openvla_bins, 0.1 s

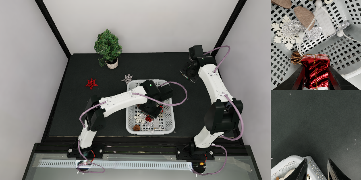R 294 -84 921, 0 12 99, 76 65 -8, 26. L 80 140 854, 6 57 82, 82 44 -37, 28. Camera 941, -4 -54 -84

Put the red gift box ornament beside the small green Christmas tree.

128 128 128 128 128 128 71 118 117 128 133 129 124 63
